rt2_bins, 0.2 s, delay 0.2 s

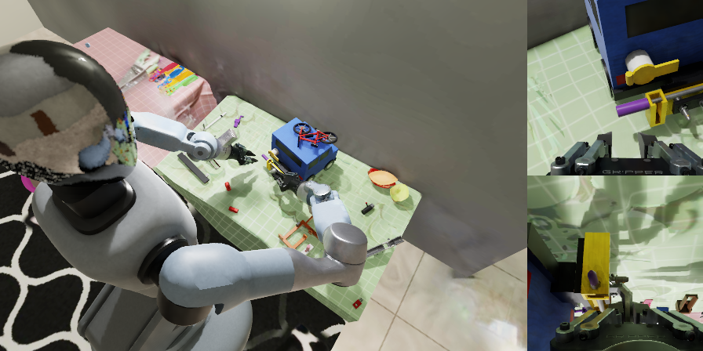R 534 40 64, 13 88 -45, -99 14 -1, 11. L 537 145 73, 66 -20 -73, -41 -91 -11, 27. Camera -15 -393 1122, 41 36 -84, 67 -75 0

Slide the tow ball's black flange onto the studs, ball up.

0 128 128 128 128 128 128 255 128 128 128 128 128 128 189
